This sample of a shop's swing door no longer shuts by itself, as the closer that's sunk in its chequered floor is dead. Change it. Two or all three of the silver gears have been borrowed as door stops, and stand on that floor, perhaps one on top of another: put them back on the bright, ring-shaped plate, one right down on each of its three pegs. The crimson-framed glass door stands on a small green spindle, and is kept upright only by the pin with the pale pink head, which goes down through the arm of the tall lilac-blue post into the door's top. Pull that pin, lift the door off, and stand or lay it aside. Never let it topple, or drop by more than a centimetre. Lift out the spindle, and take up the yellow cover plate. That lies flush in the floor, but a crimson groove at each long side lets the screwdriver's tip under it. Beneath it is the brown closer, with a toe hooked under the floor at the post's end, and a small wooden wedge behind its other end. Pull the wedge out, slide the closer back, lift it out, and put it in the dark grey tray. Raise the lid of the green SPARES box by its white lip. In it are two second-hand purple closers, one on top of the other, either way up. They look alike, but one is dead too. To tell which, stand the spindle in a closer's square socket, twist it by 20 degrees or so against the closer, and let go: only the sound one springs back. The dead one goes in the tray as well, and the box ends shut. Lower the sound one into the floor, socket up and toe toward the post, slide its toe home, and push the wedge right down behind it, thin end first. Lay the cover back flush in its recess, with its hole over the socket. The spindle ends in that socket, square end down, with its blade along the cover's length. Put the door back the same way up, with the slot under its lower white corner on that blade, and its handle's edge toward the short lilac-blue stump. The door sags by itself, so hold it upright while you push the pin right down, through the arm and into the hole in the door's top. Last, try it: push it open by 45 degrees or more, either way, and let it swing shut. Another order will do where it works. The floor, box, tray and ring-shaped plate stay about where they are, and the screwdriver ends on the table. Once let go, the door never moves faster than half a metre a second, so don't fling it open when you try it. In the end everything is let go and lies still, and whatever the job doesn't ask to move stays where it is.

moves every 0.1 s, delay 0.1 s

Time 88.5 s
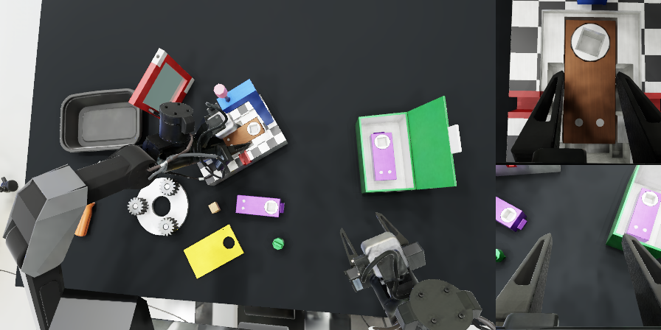C576 R514639242466557574591500542055 L457674287560573533548500412040

L494500497
L496500498
L497500499
L497501499
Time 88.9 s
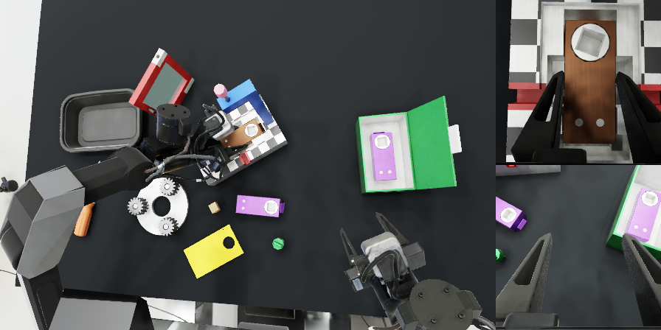C576 R514639242466557574591500542055 L456674286560573533548500412040

L497500499
L498500499
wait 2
L500496500
L500491500
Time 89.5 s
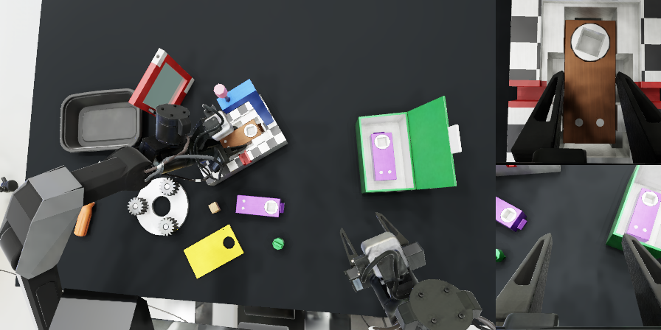C576 R514639242466557574591500542055 L455674286560573533548500412040

L501482501
L503475502
L503468503
L505461505503499497490
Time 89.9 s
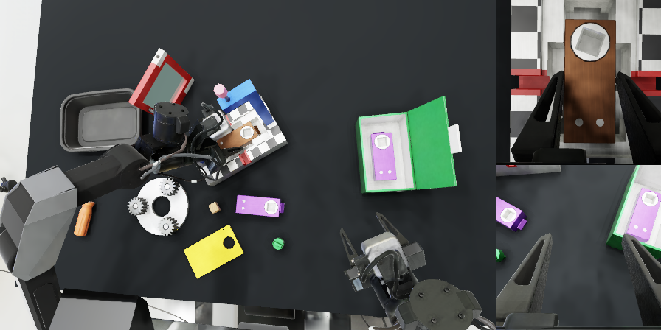C576 R514639242466557574591500542055 L454673285557577530548499412040

L493450503508496498490
L481442500513494499490
L459448491513494500490
L447456486513495499490
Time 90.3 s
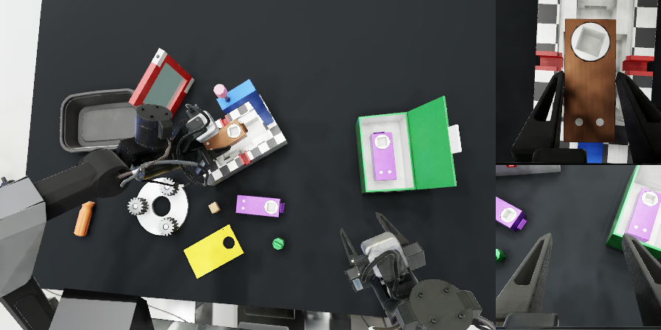C576 R514639242466557574591500542055 L447662283552577538552507415040

L433474479508490501490
L433484479506486499490
L434486485507476495490
L433487491508467493490
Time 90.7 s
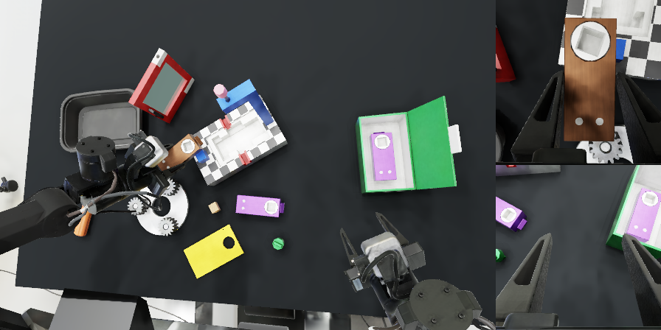C576 R514639242466557574591500542055 L422658274542576549564513424040

L433488506507465493490
L435490518505465494490
L440491535503469495490
L447493543501474496490
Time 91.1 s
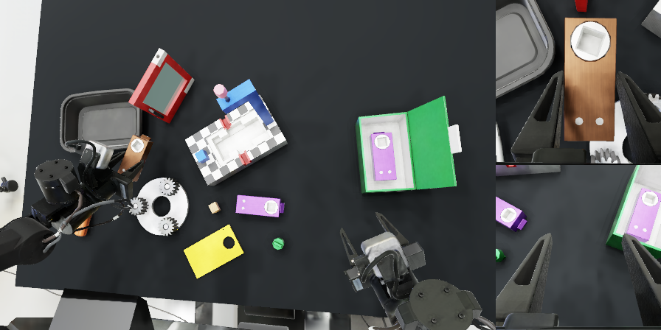C576 R514639242466557574591500542055 L393659277515574565594509468040

L457494549501477495490
L465496549501479494490
L476501540502484495490
L483505533503488496490
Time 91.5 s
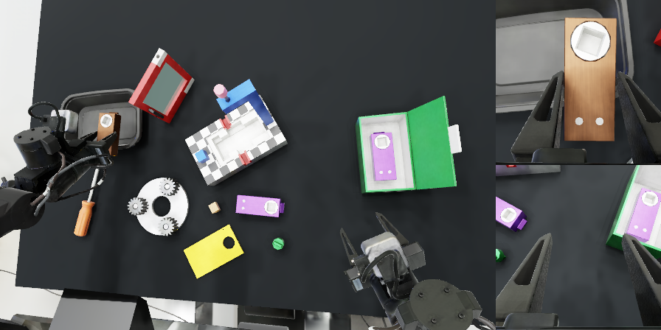C576 R514639242466557574591500542055 L379660290501576565600503495040

L491507522503494498490
L495506516503499499490
L498502513504500499490
L498499513505500499490
